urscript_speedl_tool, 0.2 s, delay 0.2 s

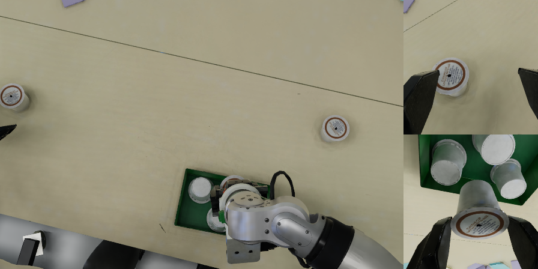R 55 730 85, -3 94 33, -100 -1 -8, 51. L -364 757 231, 66 56 50, 58 3 -81, 71. Camera 846, 0 97 24, 100 0 0

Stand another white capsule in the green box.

speedl(in_tool([-0.004, 0.015, 0.008, -0.11, -0.02, -0.25]), a=5) # right
rq_move(128) # right
speedl(in_tool([-0.008, -0.026, 0.004, 0.35, 0.08, -0.28]), a=5) # left
rq_move(23) # left
